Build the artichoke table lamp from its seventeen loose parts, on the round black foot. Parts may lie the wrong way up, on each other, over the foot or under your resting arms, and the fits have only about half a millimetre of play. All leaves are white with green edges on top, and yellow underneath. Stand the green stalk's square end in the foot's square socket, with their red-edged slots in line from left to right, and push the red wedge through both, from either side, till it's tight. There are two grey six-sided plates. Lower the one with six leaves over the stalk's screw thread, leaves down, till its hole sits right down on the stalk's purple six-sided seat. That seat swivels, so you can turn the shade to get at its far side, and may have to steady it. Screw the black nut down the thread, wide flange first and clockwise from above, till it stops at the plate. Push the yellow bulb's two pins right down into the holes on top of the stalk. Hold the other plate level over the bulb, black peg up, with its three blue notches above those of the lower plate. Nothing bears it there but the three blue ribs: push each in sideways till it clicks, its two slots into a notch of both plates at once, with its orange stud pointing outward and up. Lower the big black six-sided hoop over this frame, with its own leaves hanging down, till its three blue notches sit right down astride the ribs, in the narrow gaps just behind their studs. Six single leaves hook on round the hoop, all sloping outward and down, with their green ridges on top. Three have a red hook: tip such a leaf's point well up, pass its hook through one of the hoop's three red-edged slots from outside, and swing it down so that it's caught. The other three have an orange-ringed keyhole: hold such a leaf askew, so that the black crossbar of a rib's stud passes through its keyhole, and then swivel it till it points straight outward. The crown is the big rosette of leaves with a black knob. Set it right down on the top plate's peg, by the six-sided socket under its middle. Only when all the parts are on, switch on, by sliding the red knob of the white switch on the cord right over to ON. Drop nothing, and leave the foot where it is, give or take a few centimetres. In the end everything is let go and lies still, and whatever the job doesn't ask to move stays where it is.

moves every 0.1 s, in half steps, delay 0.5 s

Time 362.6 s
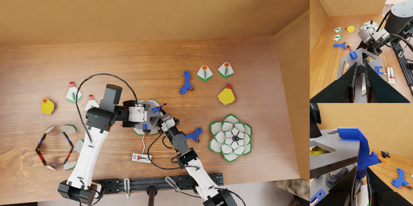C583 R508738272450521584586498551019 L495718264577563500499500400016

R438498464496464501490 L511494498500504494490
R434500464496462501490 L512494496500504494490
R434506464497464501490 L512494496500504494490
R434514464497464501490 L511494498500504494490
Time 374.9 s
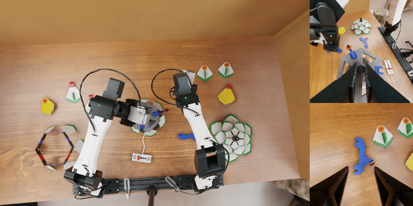C583 R543761304520588544597490476056 L495717262574566484477502403016

R503496522 L504504514494498494490
R503496522 L504504512494498494490
R503496522 L506504515494498492490
R501498522 L506504515494498492490
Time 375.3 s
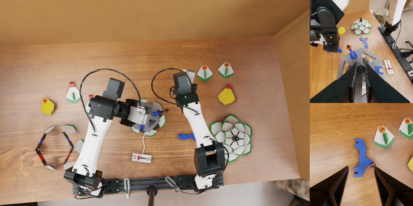C583 R544763305520587544597490476056 L495717262574566484477502403016

R501498522 L504504512494498494490
R502498518 L504504512494498494490
R503498516 L506504515494498492490
R504498514 L506504515494498492490
R502500511 L504504512494498492490
R502500511 L504504512494498492490
R502500511 L504504512494498494490
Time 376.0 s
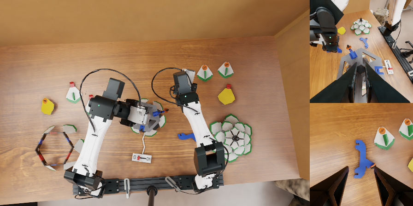C583 R544763306520587545597490476056 L495717262574566484477502403016

R502500511 L504504512494498494490
R502500511 L504504514494498492490
R502500511 L504504514494498492490
R503500510 L504504514494498494490
R504500508 L506504513494498494490
R502498505 L506504515494498492490
L504504514494498492490
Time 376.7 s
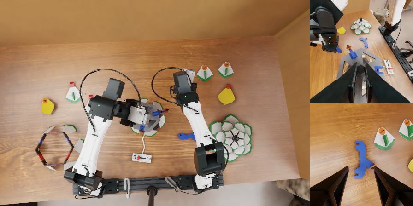C583 R543762307520587545597490476056 L495717262574566484477502403016

L504504514494498494490
L504504512494498494490
L506504515494498492490
L506504515494498492490
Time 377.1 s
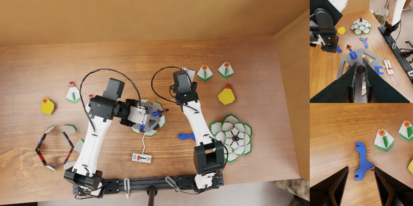C583 R544763308521586546596490475056 L495717262574566484477502403016

R509522511500500500493 L504504512494498494490
R514538520501500498493 L504504512494498494490
R513542517 L504504514494498492490
R513540511494500498492 L506504515494498492490
R509530511498500499492 L506504513494498494490
R507524515 L504504512494498494490
R507522511 L504504514494498492490
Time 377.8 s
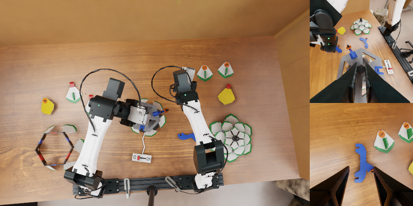C583 R545764310521585547596490475050 L495717262574566484477502403016

R506518508 L506504515494498492490
R504514508 L504504512494498494490
R503514510 L504504512494498494490
R501514509 L504504514494498492490
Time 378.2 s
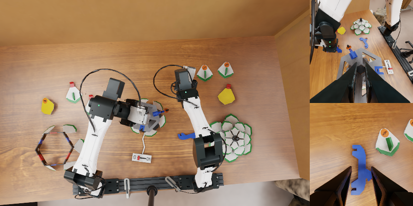C583 R547770312522586546596489474042 L495717262574566484477502403016

R502516507 L506504515494498492490
R499512504 L506504513494498494490
R497508503 L504504514494498494490
R497502501 L504504514494498492490
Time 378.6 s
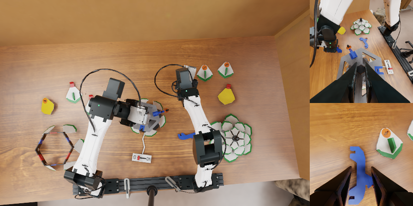C583 R548773314523586546596488474042 L495717262574566484477502403016

L506504515494498492490
L506504513494498494490
R496502501 L504504514494498494490
R496502501 L506504515494498492490
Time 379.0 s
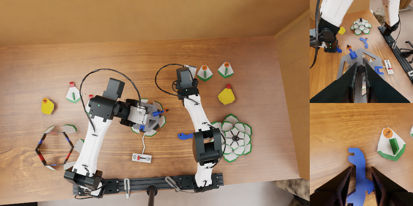C583 R549775315523586546596488474042 L495717262574566484477502403016

R496502501 L506504515494498492490
R496502501 L504504514494498492490
R496502501 L504504512494498492490
R496502501 L506504513494498494490
R496502501 L504504512494498494490
R496502499 L504504514494498492490
L506504515494498492490
L506504515494498492490
L504504512494498494490
L504504512494498494490
L506504515494498492490
L506504515494498492490
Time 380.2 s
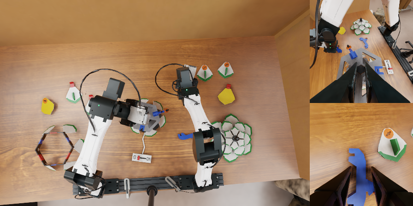C583 R548775315523586546596488474042 L495717262574566484477502403016

L504504514494498492490
L504504512494498494490
L506504513494498494490
L506504515494498492490
L504504514494498492490
L504504514494498492490
L504504514494498492490
R501500498498500499460 L504504514494498494490
R500500500498500499460 L506504513494498494490
R500500500498500499482 L506504515494498492490
R500500500500500500482 L504504514494498492490
R500500500500500500482 L504504512494498492490
L504504514494498494490
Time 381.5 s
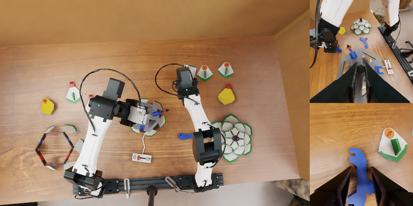C583 R548776315522586546596489475030 L495717262574566484477502403016

L504504512494498494490
L506502515494498492490
L506504515494498494490
L504504514494498494490
L506504515494498492490
L506504515494498492490
L504504512494498494490
L504504512494498494490
L506504515494498492490
L504504514494498492490
L504504514494498492490
L504504514494498494490
L506504513494498494490
L506504515494498492490
L504504514494498492490
L504504514494498492490
L506504513494498494490
L504504512494498494490
L504504514494498492490
L506504515494498492490
L506504513494498494490
R500490500 L504504514494498494490
R498478499 L506504515494498492490
R508454488500512500490 L506504515494498492490
R519430477502524501490 L504504514494498494490
R544434454508552501490 L504504512494498494490
R562440437515574501490 L506504515494498492490
R578448423519592500490 L506504515494498492490
R588458412517600500490 L504504514494498492490
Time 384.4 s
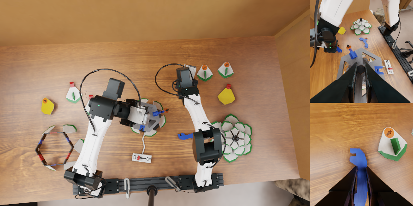C583 R548775314522587544596488475019 L495717262574566484477502403016

R590462411520604498490 L504504514494498492490
R590462413522604497490 L506504513494498494490
R587462414522604497490 L506504513494498494490
R585462413523604495490 L504502514494498492490
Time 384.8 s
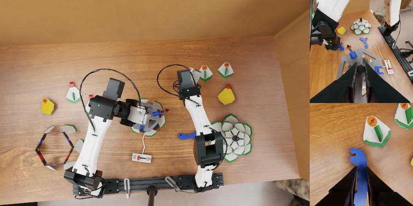C583 R555772303534589531586485450019 L495717262574566484477502403016

R576474421523596493490 L504504514494498492490
R567484430522588493490 L506504515494498492490
R541496455519560494490 L506504513494498494490
R523502476517536493490 L504504512494498494490
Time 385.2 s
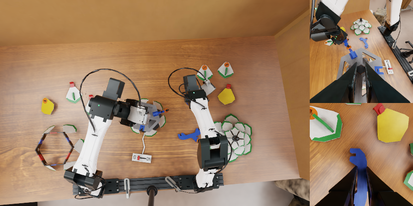C583 R568771288546588510551483416019 L495717262574566484477502403016

R508504488513518494490 L506504515494498492490
R505504493508510494490 L506504515496498492490
R504502495506506496490 L504504514494498492490
R504502495504504495490 L504504512494498494490
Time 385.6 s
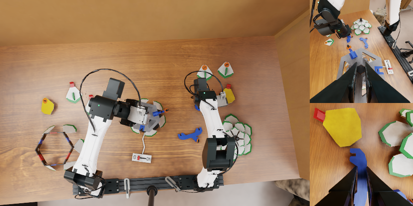C583 R578772277548587492509486401019 L495717262574566484477502403016

R503504492502502494490 L504504512494498494490
R503504491 L504504512494498492490
R504506489 L506504515494498492490
R505506491 L504504512494498494490
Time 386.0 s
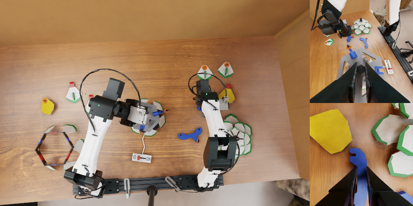C583 R579774276548587492503489401019 L495717262574566484477502403016

R505504491 L504504512494498494490
R503502491 L506504515494498492490
R503502491 L506504515494498492490
R503502491 L504504512494498492490
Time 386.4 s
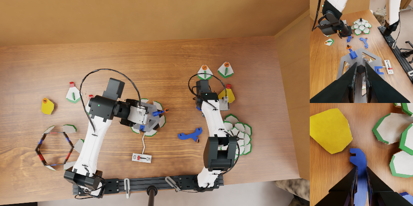C583 R579775276548587493502490400019 L495717262574566484477502403016

R505502491 L504504512494498492490
R506502489 L504504512494498494490
R505502491 L504504512494498494490
R503502491 L506504515494498492490
R503502491 L506504513494498492490
R503502491 L504504514494498492490
R505502491 L504504512494498494490
R505502491 L504504512494498494490
R505500493 L504504514494498492490
R505500493 L506504515494498492490
R505500493 L504504514494498494490
R504500495 L504504512494498494490
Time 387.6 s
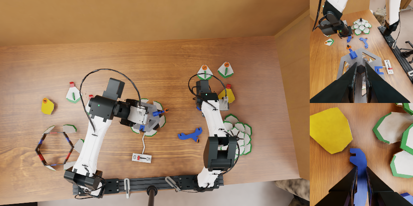C583 R579775276548587493502491400019 L495717262574566484477502403016

R503500497 L506504515494498492490
L506504515494498492490
L506504513494498492490
L504504512494498494490
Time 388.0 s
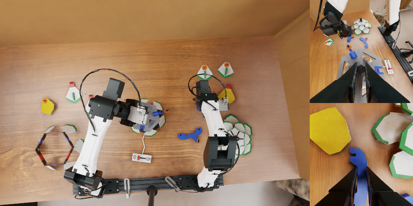C583 R579775275549587492502490401019 L495717262574566484477502403016

L504504512494498494490
L506504515494498492490
L504504514494498492490
L504504514494498492490
L504504512494498492490
R498500499500500500518 L506504513494498494490
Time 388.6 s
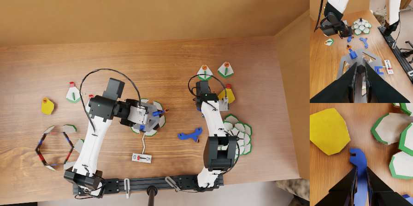C583 R579775275550586492501490400019 L495717262574566484477502403016

R498500499500500500518 L504504512494498494490
R498498499500500500515 L506504515494498492490
R499496504 L506504515494498492490
R485476506 L504504514494498492490
R474458508 L504504512494498494490
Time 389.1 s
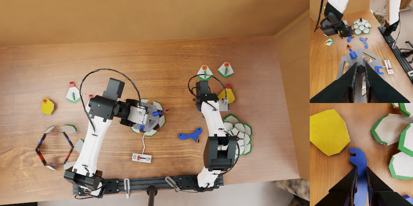C583 R580775275550586492501490400020 L495717262574566484477502403016

R461432516497486503500 L504504514494498494490
R449412531495474507500 L506504515494498492490
R458422534487452512500 L506504515494498492490
R472438531477434517500 L504504512494498494490
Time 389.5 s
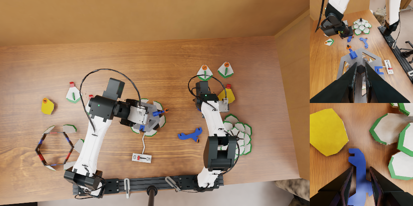C583 R580776274551586491501490401036 L495717262574566484477502403016

R479450523467420522505 L504504512494498494490
R483454519462412523505 L506504515494498492490
R483452519462408525505 L506504515494498492490
R485450518462406525500 L504504514494498492490
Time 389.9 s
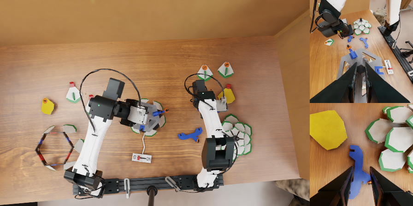C583 R575768273551585487509480402036 L495717262574566484477502403016

R486448521464404525500 L504504512494498494490
R486450521464404525500 L506504513494498494490
R490450518468410525507 L506504515494498492490
R490452518470414526507 L504504514494498492490
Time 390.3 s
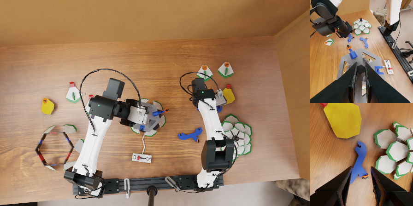C583 R574766274548587487546463419042 L495717262574566484477502403016

R490450518470412526500 L504504512494498492490
R490450518472408526500 L506504513494498492490
R488450517472406526500 L504504512494498494490
R488448515472404526500 L504504512494498494490
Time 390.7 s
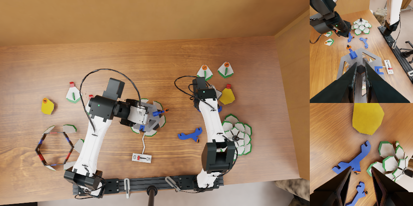C583 R574763274545588487575455452045 L495717262574566484477502403016

R488450517474406527508 L504504514494498492490
R488452517478410526508 L506504515494498492490
R488452517478410526500 L506504513494498492490
R487450514478406526500 L504504512494498494490
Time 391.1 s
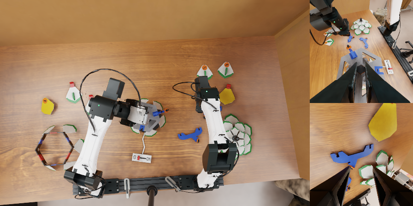C583 R574761275541590487591459502050 L495717262574566484477502403016

R488448515478402526500 L504504512494498494490
R487448514477400528500 L506504515494498492490
R487448514479400529500 L504504514494498492490
R486448516479398529500 L504504514494498492490
